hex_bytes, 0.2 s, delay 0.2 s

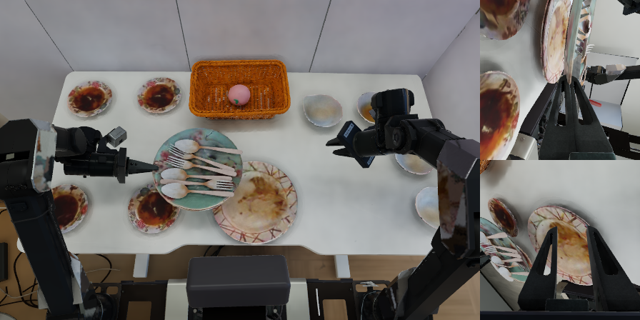R 234 701 365, -46 83 32, 68 57 -47, 27. L -220 749 330, 95 30 6, 30 -95 3, 2. Camera 856, 0 90 43, 100 0 0

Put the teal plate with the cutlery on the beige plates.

800800800800800800B647AF8519D182B726839FFF
